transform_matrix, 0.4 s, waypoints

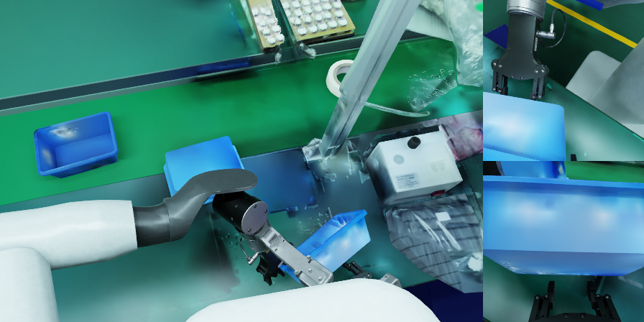R 179 -207 20, 83 37 -41, 41 -91 0, 43. L 209 -86 50, -33 -30 -89, -59 81 -5, 10. Camera 107 28 833, 43 -10 -90, -22 -97 0
right matrix: 0.375 0.407 0.833 0.179 0.166 -0.913 0.371 -0.207 0.912 -0.001 -0.410 0.020; gripper: 0.043
left matrix: -0.738 -0.586 -0.333 0.209 -0.506 0.808 -0.300 -0.086 0.445 -0.053 -0.894 0.050; gripper: 0.010

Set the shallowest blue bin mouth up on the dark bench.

right matrix: 0.375 0.408 0.832 0.179 0.167 -0.913 0.373 -0.207 0.912 -0.001 -0.411 0.020; gripper: 0.044
left matrix: -0.767 -0.575 -0.286 0.209 -0.508 0.816 -0.277 -0.085 0.392 -0.067 -0.917 0.088; gripper: 0.000
